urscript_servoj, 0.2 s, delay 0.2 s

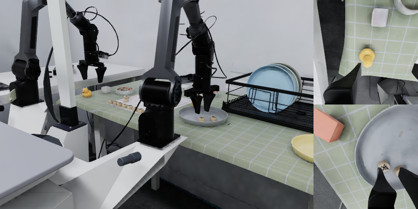R joints 7 108 -55 -1 39 -59, 316 -269 49, 1 -1 -100, 90 -43 1, 37. L joints 3 104 -61 -1 51 0, 324 301 91, 0 0 -100, -4 -100 0, 99. Camera -567 -676 372, 79 54 -30, 57 -82 0
servoj([0.1219, 1.8872, -0.9667, -0.0131, 0.6870, -1.0265]) # right
rq_move(160) # right
servoj([0.0516, 1.8099, -1.0716, -0.0178, 0.8844, 0.0020]) # left
rq_move(2) # left

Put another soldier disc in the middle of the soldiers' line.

servoj([0.1281, 1.9248, -0.9501, -0.0079, 0.6447, -1.0337]) # right
rq_move(159) # right
rq_move(1) # left
